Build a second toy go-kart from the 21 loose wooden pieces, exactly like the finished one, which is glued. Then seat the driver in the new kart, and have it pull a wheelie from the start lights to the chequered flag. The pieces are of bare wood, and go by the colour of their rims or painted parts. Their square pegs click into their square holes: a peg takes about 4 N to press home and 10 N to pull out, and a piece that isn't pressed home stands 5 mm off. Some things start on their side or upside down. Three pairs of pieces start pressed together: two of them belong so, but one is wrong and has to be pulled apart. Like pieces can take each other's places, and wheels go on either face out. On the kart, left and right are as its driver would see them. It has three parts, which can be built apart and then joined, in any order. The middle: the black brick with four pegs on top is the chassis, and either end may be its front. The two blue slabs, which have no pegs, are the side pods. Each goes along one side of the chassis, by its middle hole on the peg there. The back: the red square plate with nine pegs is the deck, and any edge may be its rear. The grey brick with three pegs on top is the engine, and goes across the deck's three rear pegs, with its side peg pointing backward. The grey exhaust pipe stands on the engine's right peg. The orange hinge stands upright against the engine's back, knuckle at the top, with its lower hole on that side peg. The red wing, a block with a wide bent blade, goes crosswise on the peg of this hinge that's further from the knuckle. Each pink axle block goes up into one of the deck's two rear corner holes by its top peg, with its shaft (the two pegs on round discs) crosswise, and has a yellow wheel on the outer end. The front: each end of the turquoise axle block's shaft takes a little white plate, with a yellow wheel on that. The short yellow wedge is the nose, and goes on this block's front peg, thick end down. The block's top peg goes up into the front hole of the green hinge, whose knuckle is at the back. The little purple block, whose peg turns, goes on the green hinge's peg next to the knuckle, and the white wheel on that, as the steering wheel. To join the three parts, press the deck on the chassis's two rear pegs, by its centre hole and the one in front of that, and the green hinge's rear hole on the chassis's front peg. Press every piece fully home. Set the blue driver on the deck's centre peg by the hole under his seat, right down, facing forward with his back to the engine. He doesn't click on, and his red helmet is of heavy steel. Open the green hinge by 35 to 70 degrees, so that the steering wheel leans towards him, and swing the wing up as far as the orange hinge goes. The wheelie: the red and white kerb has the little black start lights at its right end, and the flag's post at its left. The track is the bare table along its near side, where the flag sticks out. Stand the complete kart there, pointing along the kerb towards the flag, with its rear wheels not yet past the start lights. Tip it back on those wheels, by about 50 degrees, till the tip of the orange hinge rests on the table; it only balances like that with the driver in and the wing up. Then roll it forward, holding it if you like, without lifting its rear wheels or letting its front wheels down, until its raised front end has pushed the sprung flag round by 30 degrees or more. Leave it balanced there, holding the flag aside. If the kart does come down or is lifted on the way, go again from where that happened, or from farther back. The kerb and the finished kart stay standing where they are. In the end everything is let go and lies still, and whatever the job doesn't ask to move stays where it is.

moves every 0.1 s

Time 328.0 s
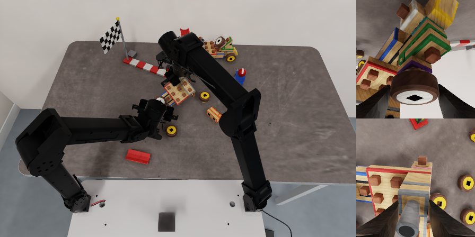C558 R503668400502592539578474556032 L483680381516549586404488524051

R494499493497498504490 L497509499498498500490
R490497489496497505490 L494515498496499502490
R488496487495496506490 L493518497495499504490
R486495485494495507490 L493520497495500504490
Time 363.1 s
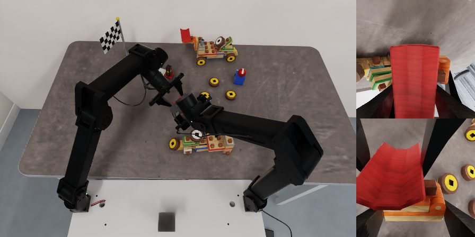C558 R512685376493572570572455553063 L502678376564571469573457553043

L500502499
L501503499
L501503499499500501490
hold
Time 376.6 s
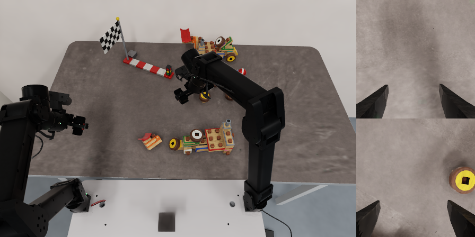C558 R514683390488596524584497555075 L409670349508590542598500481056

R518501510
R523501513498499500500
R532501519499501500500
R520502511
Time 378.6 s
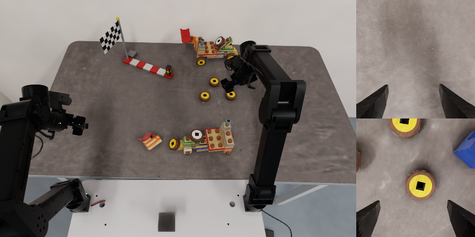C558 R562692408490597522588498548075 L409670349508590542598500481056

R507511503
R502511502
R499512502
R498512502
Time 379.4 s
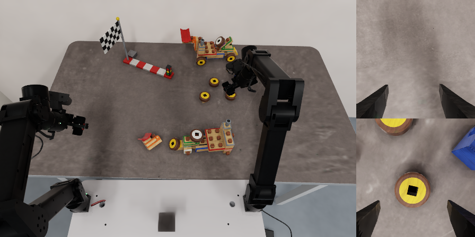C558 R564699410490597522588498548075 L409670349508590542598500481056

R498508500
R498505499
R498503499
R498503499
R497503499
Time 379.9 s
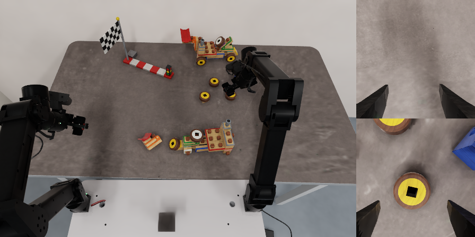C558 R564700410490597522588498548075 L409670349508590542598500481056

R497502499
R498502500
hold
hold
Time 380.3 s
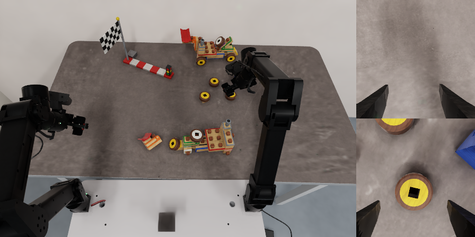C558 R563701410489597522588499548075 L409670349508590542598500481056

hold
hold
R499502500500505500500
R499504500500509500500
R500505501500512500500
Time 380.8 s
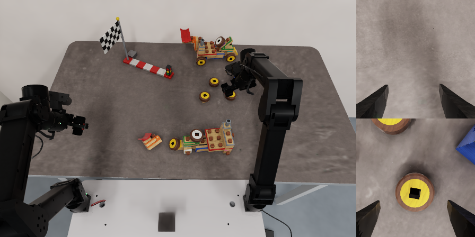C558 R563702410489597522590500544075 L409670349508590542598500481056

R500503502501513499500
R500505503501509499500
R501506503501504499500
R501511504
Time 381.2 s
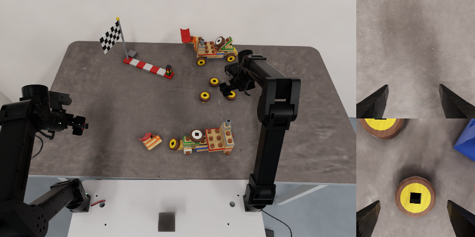C558 R562704411491597524594500534075 L409670349508590542598500481056

R501517504
R500516504
R500513504
R501508503
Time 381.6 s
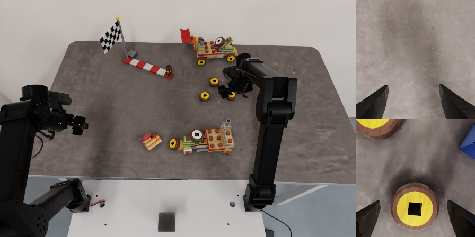C558 R562709412491597524594500534075 L409670349508590542598500481056

R501505502
R501502501500501499460
R501501500500501499460
R501501501500501499460
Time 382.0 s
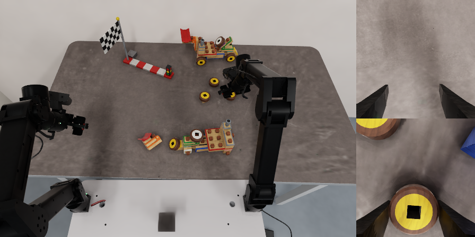C558 R562710412491597524594500534052 L409670349508590542598500481056

R501501501500501499460
R501500500500501499460
R501500500500500499460
R501496500
R500490500
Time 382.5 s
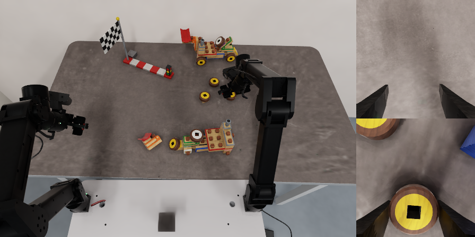C558 R562710412492597523594500533052 L409670349508590542598500481056

R500483500
R500476500
R500476500
R500479498
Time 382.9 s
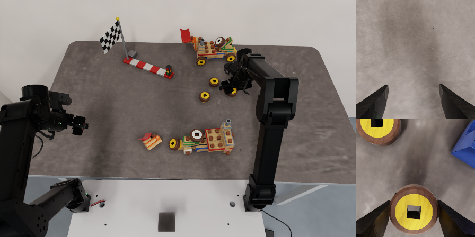C558 R562703413492597524594499533052 L409670349508590542598500481056

R500488498
R500494498
R500497499
R500497499
R500497499
R500497499
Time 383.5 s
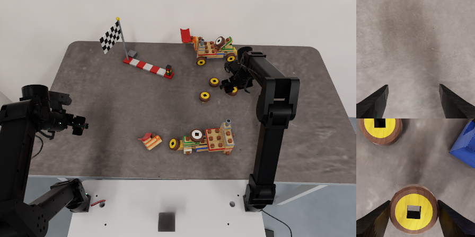C558 R562701412492597523594499533052 L409670349508590542598500481056

R500497500
hold
hold
hold
R494494501
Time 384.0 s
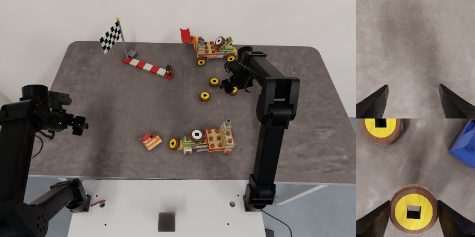C558 R562701412492597523594499534052 L409670349508590542598500481056

R487489501
R474489501500499500490
R466493500499498500490
R469497500
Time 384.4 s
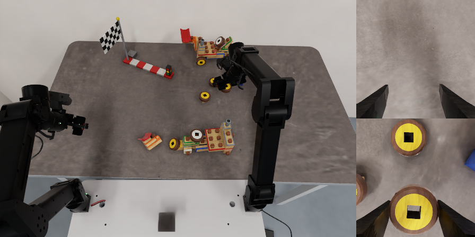C558 R552696413492597524593499537052 L409670349508590542598500481056

R470499498499499501490
R469501497499499501490
R466500497
R463500496499499500490
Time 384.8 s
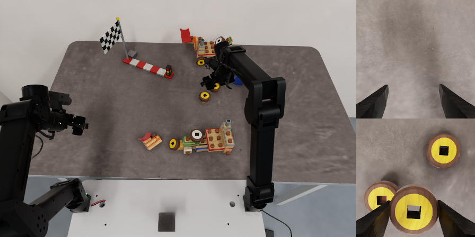C558 R539695412490597524592500540052 L409670349508590542598500481056

R464501495499499500490
R466501494499499500490
R466502493499499500490
R466503492
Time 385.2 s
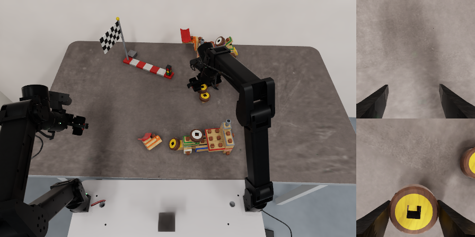C558 R524694409489597523590500543052 L409670349508590542598500481056

R467504492499499500490
R466505490
R466506489499499500490
R468506489
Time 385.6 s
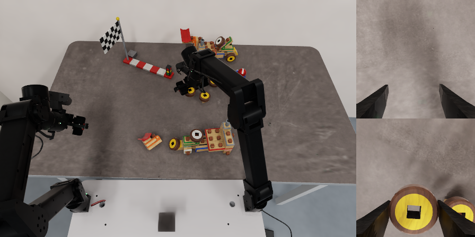C558 R511695405488597522589500546052 L409670349508590542598500481056

R468507488500499500490
R468507487
R469508488500499500490
R469510486
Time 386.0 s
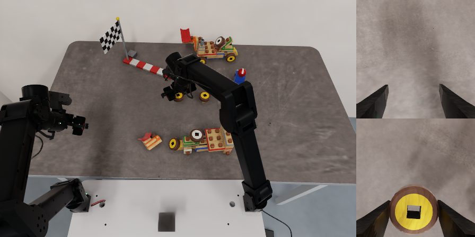C558 R498697399487597522587500549052 L409670349508590542598500481056

R468510485501499500490
R470509486
R470511484500499500490
R472514483
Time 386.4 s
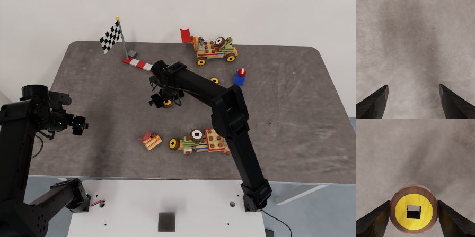C558 R486700392486597521585500552052 L409670349508590542598500481056

R475512485500500500490
R483508492
R489511495
R492515496501501500490
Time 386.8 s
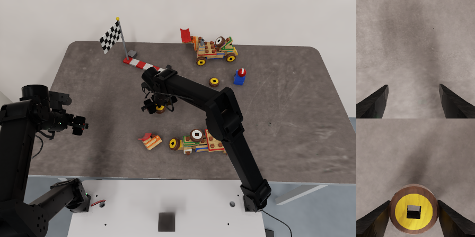C558 R479703388485597522585501553052 L409670349508590542598500481056

R492515495
R492513495
R494511497
R498509499
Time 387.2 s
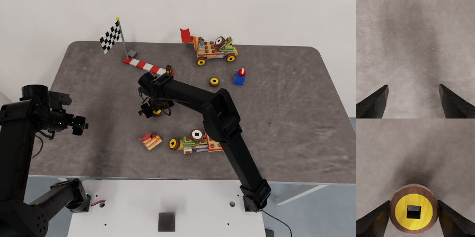C558 R476706385485596522584501554052 L409670349508590542598500481056

R501509501
R502511501
R502512501
R502513501
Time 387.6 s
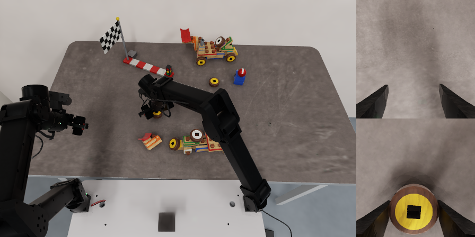C558 R476708385485596522584501554052 L409670349508590542598500481056

R501511501
R501508501
R502505501
R502504501
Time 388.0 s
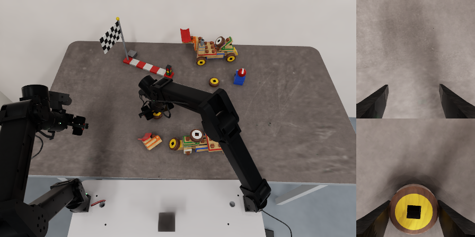C558 R476710385485596522585501553052 L409670349508590542598500481056

R502505501
R501504501
R501502501
hold
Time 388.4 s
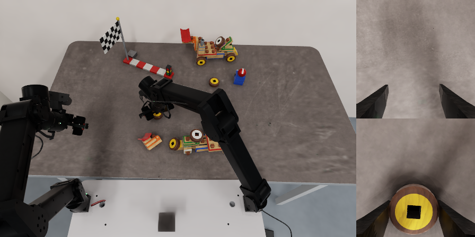C558 R476710385486596522585501553052 L409670349508590542598500481056

hold
hold
R500500500500500500514
R500500500500499500514
R500500500500500500511
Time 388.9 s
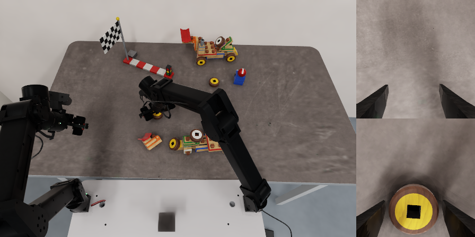C558 R476710385486596522585500553063 L409670349508590542598500481056

hold
hold
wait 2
R501489497
R503479495
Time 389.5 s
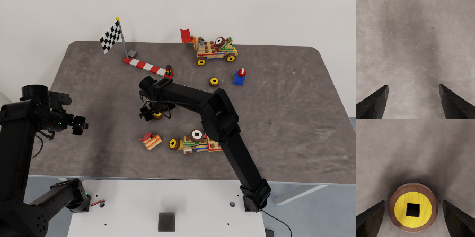C558 R477709385486597522585500553064 L409670349508590542598500481056

R513475505501502501500
R521477516503505502500
R523485519502506501500
R525491520502506501505
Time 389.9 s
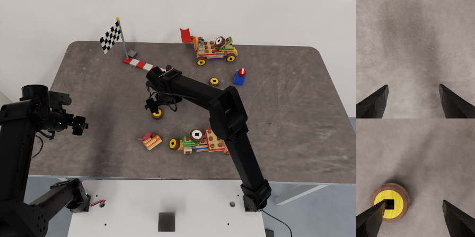C558 R484702391486596525588501547065 L409670349508590542598500481056

R525493520503505501505
R527492524504506502500
R517494517503504501500
R518495515503504501500
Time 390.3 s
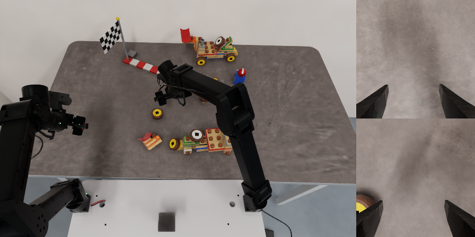C558 R493701398487595529592500540068 L409670349508590542598500481056

R522495517503504501500
R530494523504506502500
R520495516503504502500
R518496513503504501500
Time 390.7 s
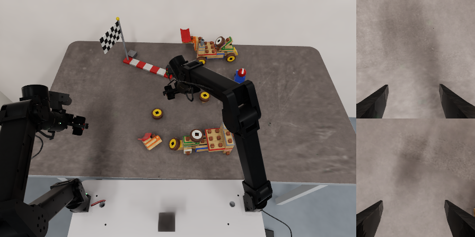C558 R502700405488593534594500533068 L409670349508590542598500481056

R522496515503504501500
R531495521504506501500
R522495515503504501500
R520495512503504501500
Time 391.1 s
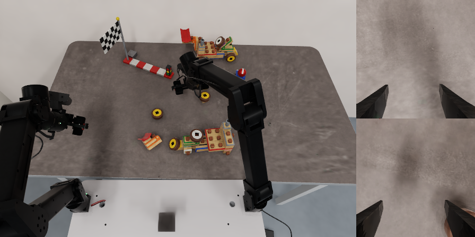C558 R512699411490592537597500526068 L409670349508590542598500481056

R523495513504504501500
R533495518504506501500
R522495513503504501500
R520496510503504501500
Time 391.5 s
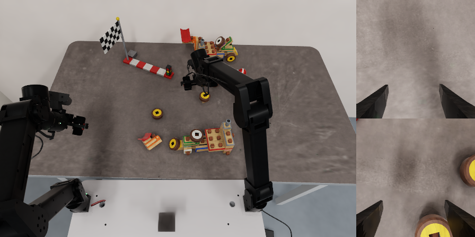C558 R522699417493591541598499519069 L409670349508590542598500481056

R524496511504504501500
R534495515505506501500
R523495511503504501500
R518496509503503501500
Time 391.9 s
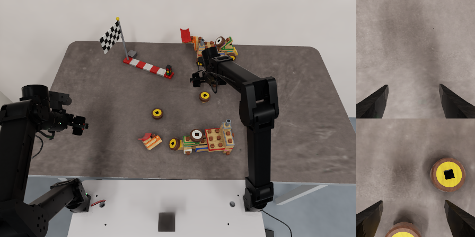C558 R532698421496589544599499511069 L409670349508590542598500481056

R518497508503503500500
R522497509503504500500
R520497508503503500500
R514497507503502500500
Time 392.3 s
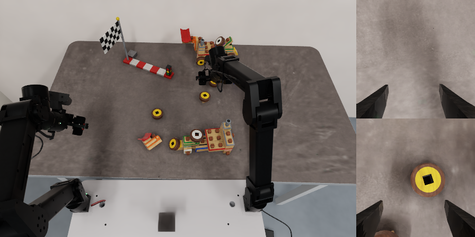C558 R540699424498588547600499506069 L409670349508590542598500481056

R509499506
R506501506
R504503506501500500500
R503505505
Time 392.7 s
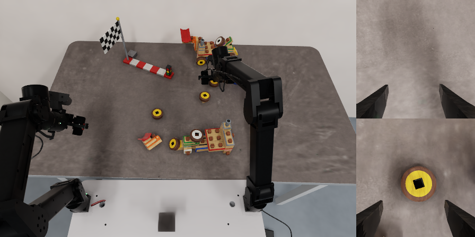C558 R543700426499588548600499505069 L409670349508590542598500481056

R503503506502500501500
R503502507
R502503505
R500502502
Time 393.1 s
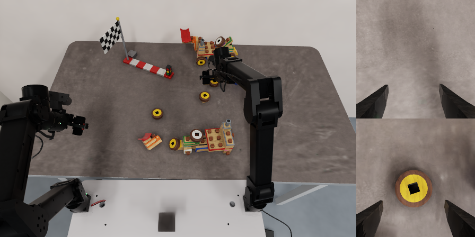C558 R544701427499587549600499504069 L409670349508590542598500481056

R498500502
R498499501
R498499501
R498499501
R498499501
hold
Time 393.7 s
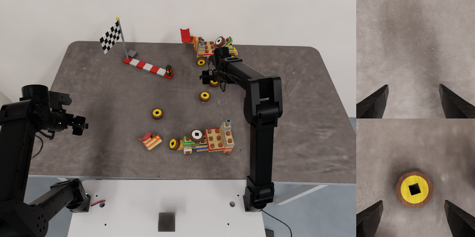C558 R544701427498587549600499505069 L409670349508590542598500481056

hold
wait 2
R500505503
R501510506
R501516510
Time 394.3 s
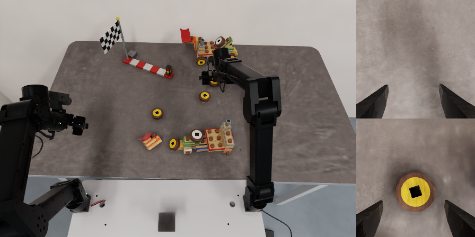C558 R544704429498587549600499505069 L409670349508590542598500481056

R501518513
R500515511
R500511508
R500506506
